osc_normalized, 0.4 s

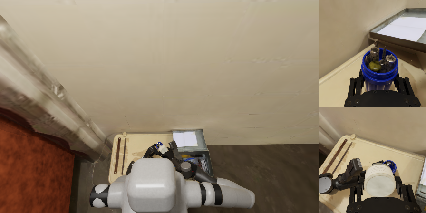R 288 -52 277, 62 48 -62, 46 -86 -21, 61. L 375 -20 70, 67 -70 -25, -73 -68 -4, 54. Camera -15 -25 1447, 50 0 -87, -1 -100 -1

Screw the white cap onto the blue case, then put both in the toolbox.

[0.100, 0.071, -0.091, 0.038, 0.027, -0.037, 0.44, 0.042, 0.090, 0.203, 0.187, -0.341, 0.108, 0.66]
